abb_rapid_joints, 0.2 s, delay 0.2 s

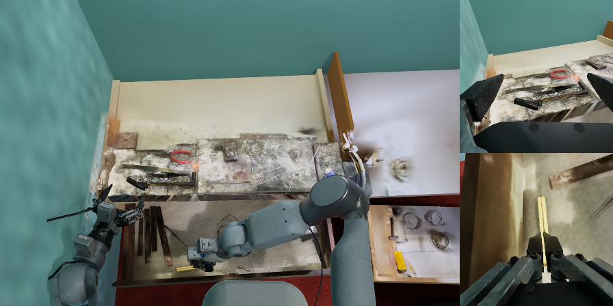R joints -159 -85 77 96 80 -18 -1, 263 170 -181, -12 49 -86, 99 10 -8, 4. L joints 99 -63 -74 -134 -39 35 25, 423 339 164, 94 -24 -26, -25 -97 -1, 101. Camera 29 27 1190, 45 2 -89, 1 -100 -1
T_ROB_R: MoveAbsJ [-159.2,-85.0,77.4,95.7,80.1,-18.1,-0.8], vmax, fine, tool0;
T_ROB_R: g_MoveTo 4.1;
T_ROB_L: MoveAbsJ [98.9,-62.9,-74.0,-134.4,-39.2,34.9,25.3], vmax, fine, tool0;
T_ROB_L: g_MoveTo 101.4;

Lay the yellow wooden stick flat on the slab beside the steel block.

T_ROB_R: MoveAbsJ [-160.5,-86.5,77.3,94.4,76.7,-18.6,-0.5], vmax, fine, tool0;
T_ROB_R: g_MoveTo 26.0;
